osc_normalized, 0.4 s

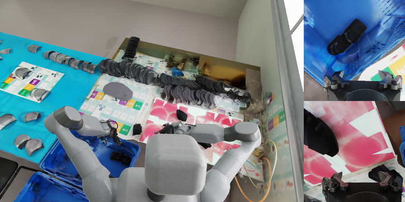R 475 -30 123, 43 41 -81, -70 72 -1, 89. L 405 271 68, 9 -19 -98, 87 50 -1, 88. Camera -88 24 1332, 56 0 -83, 2 -100 1

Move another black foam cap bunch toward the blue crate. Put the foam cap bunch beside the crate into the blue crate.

[-0.083, -0.324, -0.014, 0.031, -0.044, -0.451, -0.99, 0.249, -0.209, 0.182, -0.191, -0.087, -0.357, -1.00]
